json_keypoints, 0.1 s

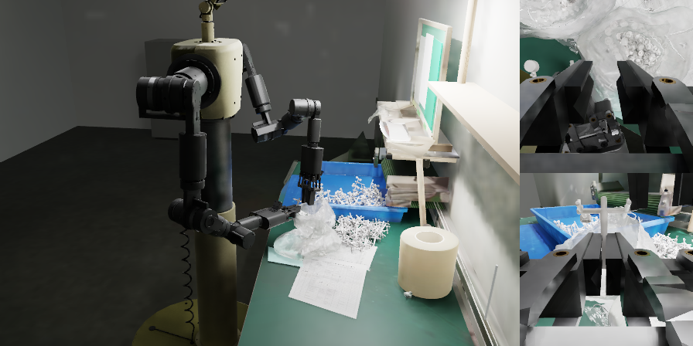R 351 87 119, 57 81 -9, 82 -58 0, 3. L 398 78 162, -4 -17 -98, 66 -74 11, 21. Base. Camera 472 -1573 869, -14 93 -34, 99 15 0
{"right": {"points": [282.6, -10.8, 130.0, 342.0, 93.5, 118.8, 360.8, 80.3, 118.8]}, "left": {"points": [402.5, 98.6, 279.9, 411.5, 62.7, 164.0, 384.7, 92.8, 159.6]}, "base": [0.0, 0.0, 0.000]}

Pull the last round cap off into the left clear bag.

{"right": {"points": [280.8, -10.5, 128.8, 341.0, 93.1, 117.0, 357.4, 81.7, 116.9]}, "left": {"points": [388.7, 123.5, 290.3, 396.7, 91.9, 172.9, 365.3, 119.4, 170.8]}, "base": [-0.2, 0.1, 0.000]}
